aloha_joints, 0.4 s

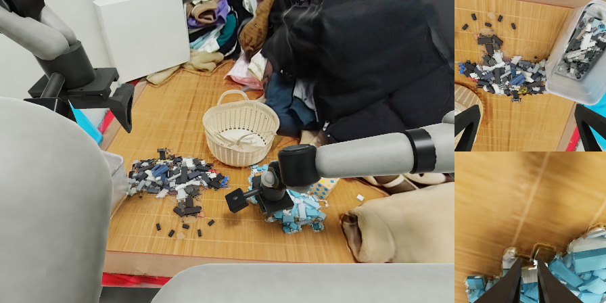R joints -60 35 -89 -117 -4 57 -50, 364 -41 20, 0 1 -100, 95 30 0, 14. L joints -42 98 -19 -124 7 -69 -88, 365 279 303, 3 0 -100, -5 100 0, 89. Torso joints 262. Base. Camera 64 60 549, 70 1 -72, 0 -100 -1
[-0.732, 1.703, -0.332, -2.160, 0.121, -1.213, -1.534, 0.99, -1.044, 0.618, -1.561, -2.047, -0.074, 1.002, -0.868, 0.16, 0.262, 0.000, 0.000, 0.000]

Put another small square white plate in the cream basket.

[-0.732, 1.703, -0.332, -2.160, 0.121, -1.213, -1.534, 0.99, -1.118, 0.650, -1.544, -2.118, -0.044, 1.022, -0.908, 0.11, 0.262, 0.000, 0.000, 0.000]
